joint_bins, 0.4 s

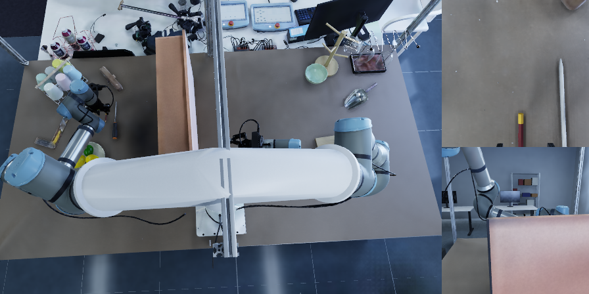R joints 12 -81 127 -16 92 7, 222 -40 392, 14 96 -24, 99 -14 0, 48. L joints -67 -103 -74 -116 -132 -32, 586 647 60, 0 0 -100, -1 -100 0, 49. Camera -170 -5 1633, 31 -1 -95, -6 -100 0

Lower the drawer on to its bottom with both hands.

128 128 128 128 128 128 140 138 141 104 83 145 83 141
